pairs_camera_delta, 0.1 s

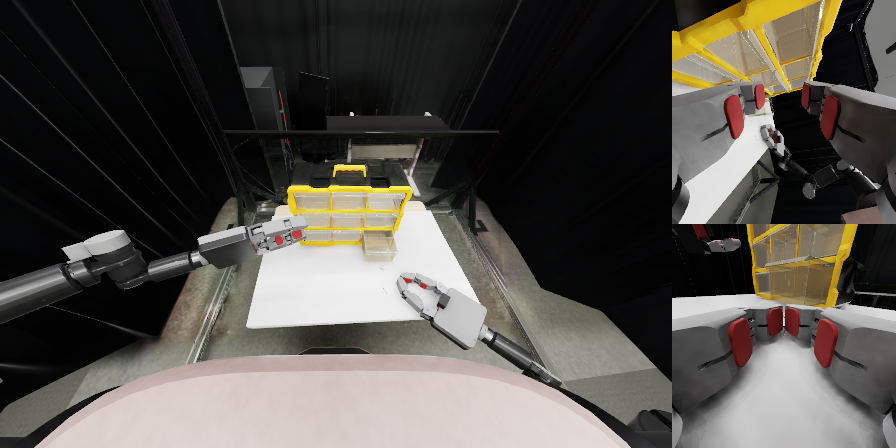R 233 199 695, -74 -45 50, 68 -55 49, 10. L -104 12 590, 89 -27 36, 21 -45 -87, 61. Base. Camera 675, 0 -66 -75

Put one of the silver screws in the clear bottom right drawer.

R: position x=+0 y=+0 z=+0 rotation rx=+0.1 ry=+0.1 rz=-0.1 grip=+1 | L: position x=+0 y=+0 z=+0 grip=-1 | base forward=+0 left=+0 turn_left=+0.0
